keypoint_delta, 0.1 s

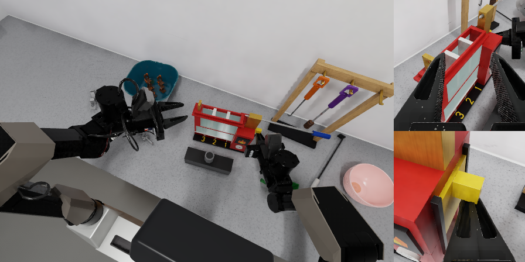R 222 615 277, -7 26 96, 100 0 7, 0. L -44 448 269, 94 14 31, 31 0 -95, 40. Camera 727, 0 91 42, 100 0 0

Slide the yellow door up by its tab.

R500497500500501499500501499 L500500500501500496499500504
